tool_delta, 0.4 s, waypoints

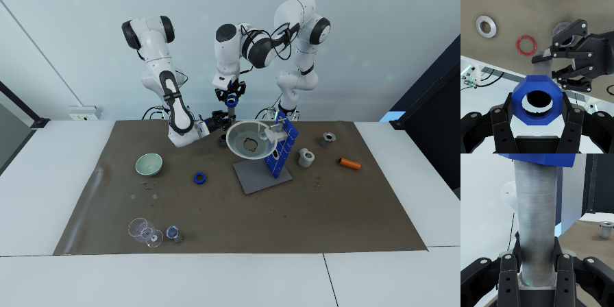R 23 685 755, 85 -7 52, 52 3 -85, 37. L 17 583 745, 8 97 24, -95 14 -27, 60. Camera 878, 2 81 59, 100 -2 0

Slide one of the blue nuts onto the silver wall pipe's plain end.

R500500500500500500463 L502502516498501500459
